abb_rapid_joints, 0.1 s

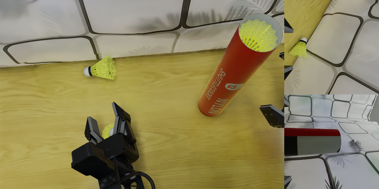R joints 20 -26 -3 -100 -50 -26 65, 345 -225 277, 47 77 43, 85 -52 0, 106. L joints 12 25 -51 -115 29 -17 65, 344 87 129, 93 17 -34, 30 -88 38, 58. Camera 152 27 844, 31 -4 -95, -11 -99 0
T_ROB_R: MoveAbsJ [20.2,-26.2,-3.3,-100.2,-50.3,-26.3,65.4], vmax, fine, tool0;
T_ROB_R: g_MoveTo 106.4;
T_ROB_L: MoveAbsJ [11.6,24.5,-51.1,-114.6,28.9,-16.7,64.7], vmax, fine, tool0;
T_ROB_L: g_MoveTo 58.0;

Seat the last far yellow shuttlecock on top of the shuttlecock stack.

T_ROB_R: g_MoveTo 106.0;
T_ROB_L: MoveAbsJ [10.9,24.0,-49.3,-117.0,33.3,-15.5,65.3], vmax, fine, tool0;
T_ROB_L: g_MoveTo 58.2;
